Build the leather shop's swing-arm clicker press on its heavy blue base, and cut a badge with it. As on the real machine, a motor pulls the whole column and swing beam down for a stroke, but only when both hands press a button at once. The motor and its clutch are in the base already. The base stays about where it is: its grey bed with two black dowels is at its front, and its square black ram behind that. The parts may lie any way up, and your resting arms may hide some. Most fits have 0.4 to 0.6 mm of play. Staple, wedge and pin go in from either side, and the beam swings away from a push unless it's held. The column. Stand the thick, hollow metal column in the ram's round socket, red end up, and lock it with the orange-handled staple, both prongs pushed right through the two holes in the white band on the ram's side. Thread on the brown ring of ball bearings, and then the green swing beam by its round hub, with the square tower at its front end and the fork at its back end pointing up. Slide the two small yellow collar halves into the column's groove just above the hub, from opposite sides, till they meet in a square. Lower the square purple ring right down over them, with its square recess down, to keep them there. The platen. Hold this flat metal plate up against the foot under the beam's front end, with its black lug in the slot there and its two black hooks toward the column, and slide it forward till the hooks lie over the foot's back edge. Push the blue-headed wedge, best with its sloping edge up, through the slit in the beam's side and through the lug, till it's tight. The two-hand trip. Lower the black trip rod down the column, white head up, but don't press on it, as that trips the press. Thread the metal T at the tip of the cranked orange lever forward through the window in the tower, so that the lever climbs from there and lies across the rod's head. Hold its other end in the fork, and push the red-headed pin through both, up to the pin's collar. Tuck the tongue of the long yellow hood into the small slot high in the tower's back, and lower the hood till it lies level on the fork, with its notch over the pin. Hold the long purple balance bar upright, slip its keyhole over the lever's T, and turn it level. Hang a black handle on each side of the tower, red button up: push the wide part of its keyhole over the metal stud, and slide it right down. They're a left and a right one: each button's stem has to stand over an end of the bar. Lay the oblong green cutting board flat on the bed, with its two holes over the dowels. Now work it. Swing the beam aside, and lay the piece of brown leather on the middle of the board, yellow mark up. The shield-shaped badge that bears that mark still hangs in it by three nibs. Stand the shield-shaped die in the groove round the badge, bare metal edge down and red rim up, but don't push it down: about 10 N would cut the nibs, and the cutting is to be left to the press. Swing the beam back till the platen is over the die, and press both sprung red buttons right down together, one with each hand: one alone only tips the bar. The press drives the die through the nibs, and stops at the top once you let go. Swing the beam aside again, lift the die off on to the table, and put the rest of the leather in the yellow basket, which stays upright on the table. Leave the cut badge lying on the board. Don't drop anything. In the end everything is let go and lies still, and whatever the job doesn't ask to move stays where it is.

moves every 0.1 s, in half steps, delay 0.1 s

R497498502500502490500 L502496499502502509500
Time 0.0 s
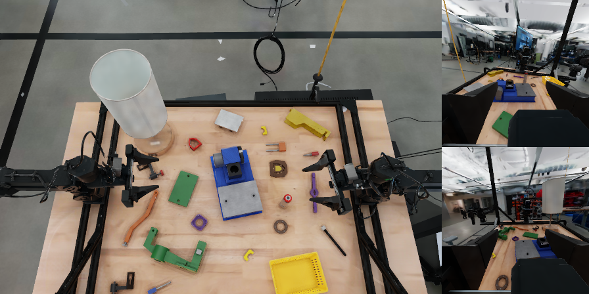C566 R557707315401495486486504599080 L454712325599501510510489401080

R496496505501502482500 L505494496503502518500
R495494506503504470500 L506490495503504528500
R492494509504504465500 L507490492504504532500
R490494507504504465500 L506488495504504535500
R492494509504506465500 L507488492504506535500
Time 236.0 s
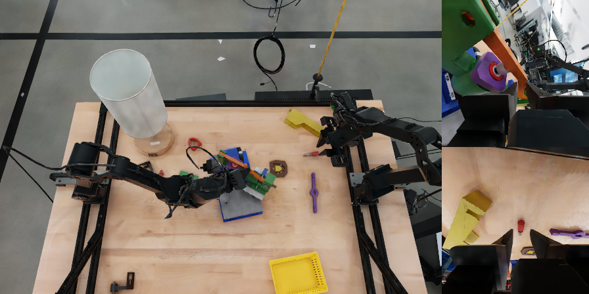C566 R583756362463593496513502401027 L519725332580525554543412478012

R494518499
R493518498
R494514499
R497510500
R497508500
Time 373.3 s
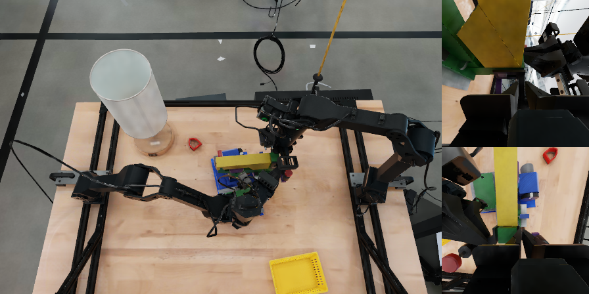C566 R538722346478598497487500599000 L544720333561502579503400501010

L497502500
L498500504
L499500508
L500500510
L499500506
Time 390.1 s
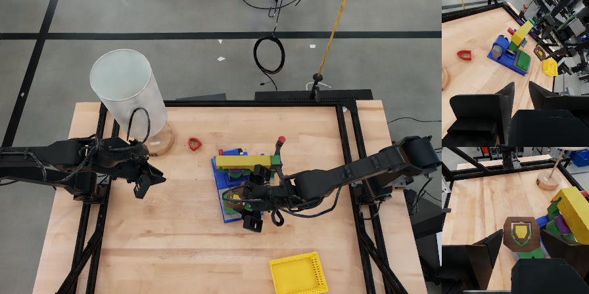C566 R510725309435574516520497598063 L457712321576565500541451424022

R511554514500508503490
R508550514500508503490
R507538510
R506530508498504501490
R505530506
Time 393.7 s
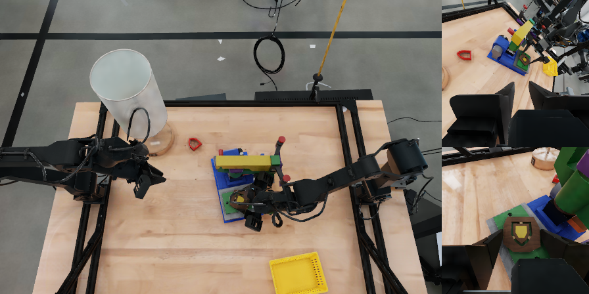C566 R513748314434572520528499596063 L457712321576565500541451424022

hold
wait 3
R500500500502500499514 L508504507498492507535
R500500500500500500506 L515508514495486514535
R500500500500500500505 L522514526494478522522
L524520532495474526500
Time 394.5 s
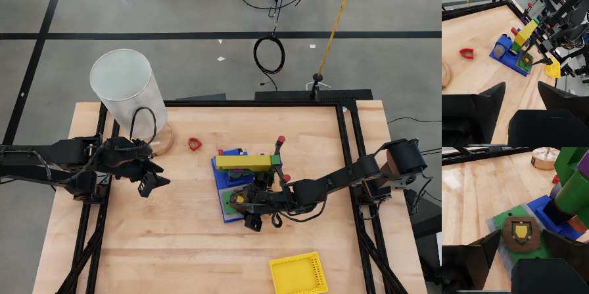C566 R513748314434572520528499596070 L459713323572569503549452427054

R500484500 L525520534495470526500
R500468500 L524522535495470526500
R500458500 L522524536494468525500
R498456501499500498500 L519526536492466523500
R495460504498502494500 L518528537490466520500
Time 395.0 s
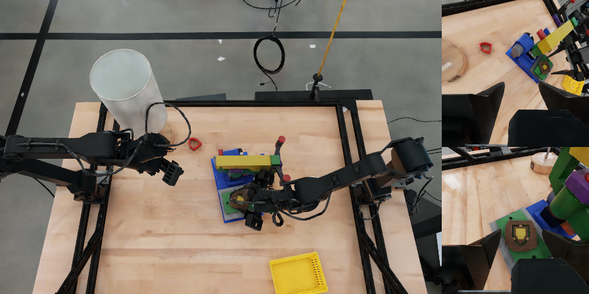C566 R513743314434572520528499596070 L465719331552584515575463445056

R491464504498502491500 L515528536490464517500
R489466506497500490500 L512530536492464516500
R489468506499500488500 L512530536492464516500
R488462507498502484500 L510532537491462514500
R484454509496502481500 L509532536492462513500
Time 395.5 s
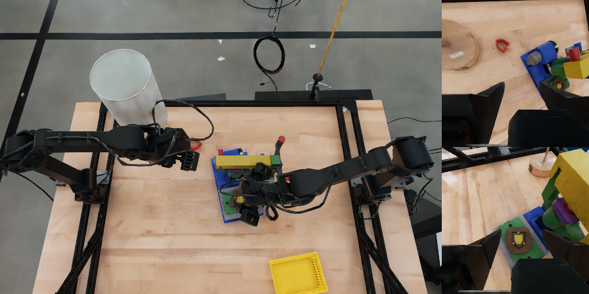C566 R511734315441578520529498596070 L468726340533592521593472474056

R484444512492502476500 L510530533493464510500
R482434513491502474500 L508528531493468510500
R488446511492502479500 L505520524494476509500
R517454510490502490500 L506518521496476508500
R543456511486502498500 L505522524496474505500
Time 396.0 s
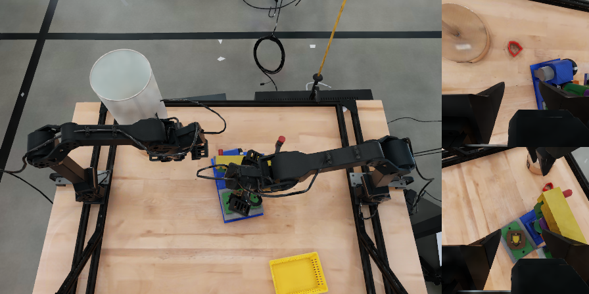C566 R508721318457589515531498595070 L470733347519596523598480502056

R547454510486502501500 L505522524496474505500
R556472508489500508500 L505520524496476508500
R566486505490500517500 L507520522496476508500
R572492503490500520500 L505522524498474507500
R546494501492500513500 L504516515498484504500
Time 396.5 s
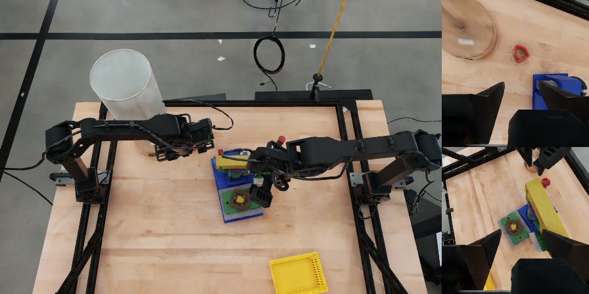C566 R521713320451587507531510595070 L471738352508597523596486524056

R547498503495500514500 L502514516498484504500
R561500502494500519500 L503518520498478507500
R573500501494500525500 L505522524498474507500
R543500501496500515500 L504514515500484503500
R541500502498500514500 L504516515499484506500
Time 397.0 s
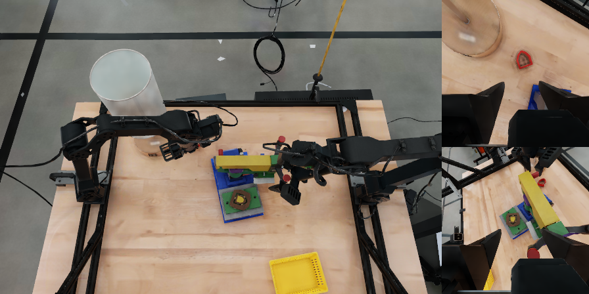C566 R536712321438578502528520594070 L472743357500598522591491541056

R551498502495500516500 L504518519498478507500
R556502501495500516500 L504520522498476507500
R536500501498500511500 L502512516501484504500
R527500500498500511500 L504512515501486504500
R526500501497500510500 L504514515501484504500
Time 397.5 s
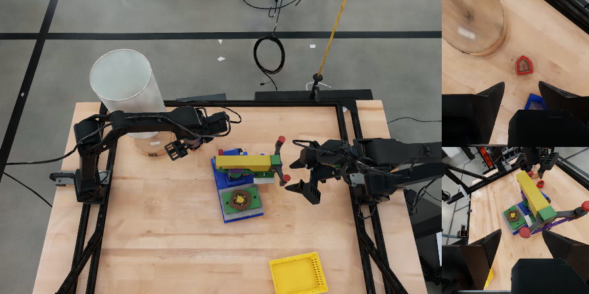C566 R546712321429570500525525593070 L473746361492598521584495554056

R526500501499500508500 L504514515501484504500
R520498500499500506500 L502512513500488503500
R518500501499500506500 L503510510500490503500
R511500502 L502506506500492503500
R506502501 L502504506500494503500
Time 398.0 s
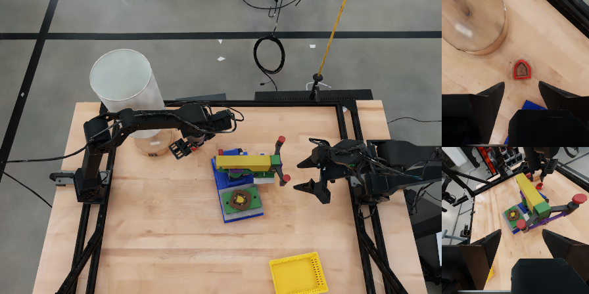C566 R551711322425566500524528593070 L474749364487597519578498563056

L500506507501494502500
L502508509501492502500
L503508508500492503500
L502508506500492503500
L499504506
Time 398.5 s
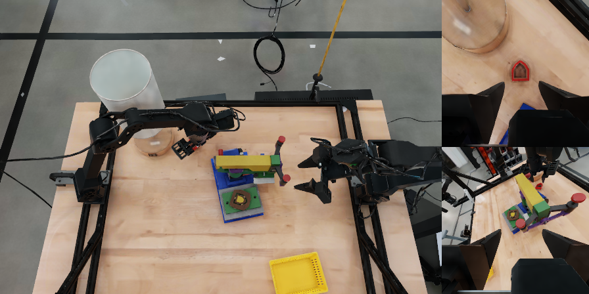C566 R552711322425566500524528593070 L474751365484597519574499567056

hold
hold
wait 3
L498518504
L499530508
L496530508
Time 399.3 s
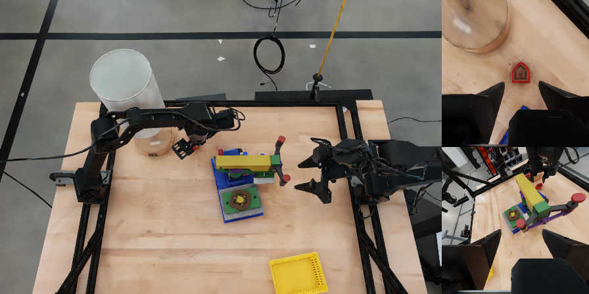C566 R552711322425566500524528593070 L474753366484597518573499569056

L495522506
L495522504498498501500
L497520502
L497516502
L498510501
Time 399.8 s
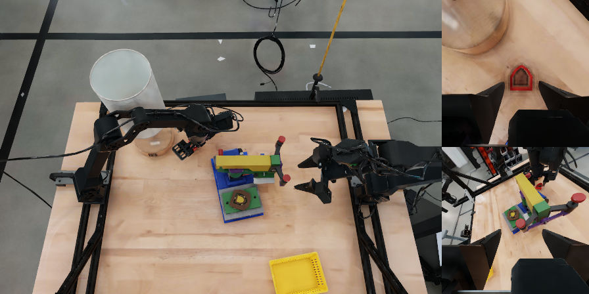C566 R552711322425566500524528593070 L473759367483597518572500569056

L498510501
L498510501
L497512502
L498512501
L499508498
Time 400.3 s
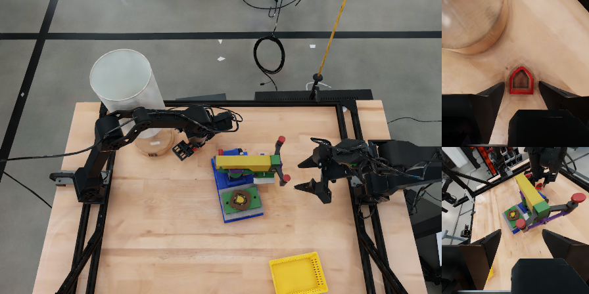C566 R552711322425566500524528593070 L472761368483597518572500569056

L497504500
hold
hold
hold
L500500500500500500460
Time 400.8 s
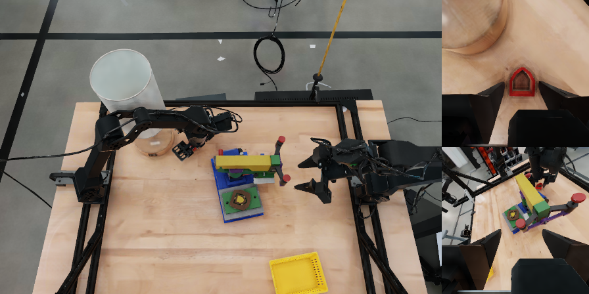C566 R552711322425566500524528593070 L472762368483597518572500569056

L502500499500500500460
L500500500500500500460
L500500500500500500461
L499502498501500502461
L502500499500500500461
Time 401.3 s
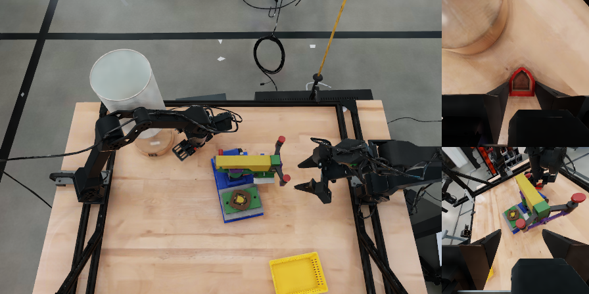C566 R552711322425566500524528593070 L472762368483597518572500569040

hold
hold
hold
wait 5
L500482500
L498464501
